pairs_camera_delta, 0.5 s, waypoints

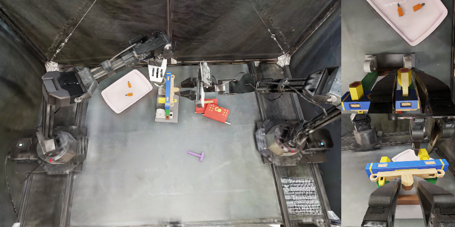R 28 -96 791, -96 2 27, 8 -92 37, 19. L -65 -141 810, -22 34 91, 4 -93 36, 22. Camera 869, 1 -35 -94

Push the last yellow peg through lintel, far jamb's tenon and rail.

R: rotation rx=-0.3 ry=+0.1 rz=+0.2 grip=-19 | L: position x=+14 y=+2 z=-1 rotation rx=+0.0 ry=+0.1 rz=+0.1 grip=-4
